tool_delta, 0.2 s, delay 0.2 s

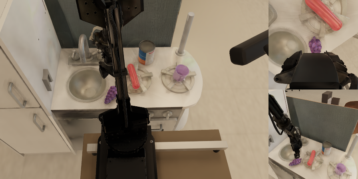R -59 626 440, -1 100 -1, 80 0 -60, 50. Camera 718, 2 84 54, 100 -3 0

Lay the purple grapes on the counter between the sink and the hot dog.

R500502490499500499501
